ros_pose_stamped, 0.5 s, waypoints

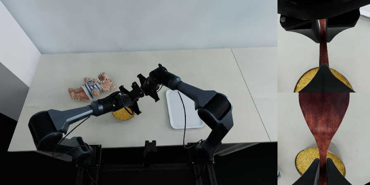R 281 -10 175, 10 23 -97, -81 -55 -21, 8. L 247 36 181, 50 -39 -77, -80 -54 -24, 0. Camera -143 22 931, 49 0 -87, -2 -100 -1
right_pose: {position: {x: 0.2807, y: -0.0103, z: 0.1754}, orientation: {x: -0.879, y: 0.460, z: 0.010, w: 0.123}}
right_gripper: {position: 0.0084}
left_pose: {position: {x: 0.2473, y: 0.0361, z: 0.1808}, orientation: {x: 0.813, y: -0.475, z: 0.333, w: 0.046}}
left_gripper: {position: 0.0000}

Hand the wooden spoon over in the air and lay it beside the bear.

right_pose: {position: {x: 0.2808, y: -0.0104, z: 0.1750}, orientation: {x: -0.880, y: 0.460, z: 0.010, w: 0.123}}
right_gripper: {position: 0.0000}
left_pose: {position: {x: 0.2466, y: 0.0369, z: 0.1777}, orientation: {x: 0.814, y: -0.475, z: 0.330, w: 0.050}}
